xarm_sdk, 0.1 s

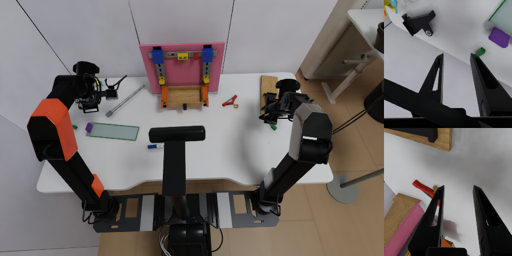R 329 -355 65, 43 16 -89, -89 19 -40, 31. L 370 371 145, 39 36 -85, -87 -15 -47, 30. Camera -147 -32 806, 49 -1 -87, -5 -100 -1
right.set_servo_cartesian([328.5, -355.3, 65.2, -155.5, 13.1, -95.9])
right.set_gripper_position(258)
left.set_servo_cartesian([369.7, 371.1, 145.3, -151.1, 14.7, -72.5])
left.set_gripper_position(250)

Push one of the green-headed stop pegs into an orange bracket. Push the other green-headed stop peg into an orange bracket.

right.set_servo_cartesian([308.8, -391.5, 58.6, -166.4, 16.7, -118.4])
right.set_gripper_position(260)
left.set_servo_cartesian([349.5, 450.8, 127.6, -164.9, 19.4, -86.1])
left.set_gripper_position(261)
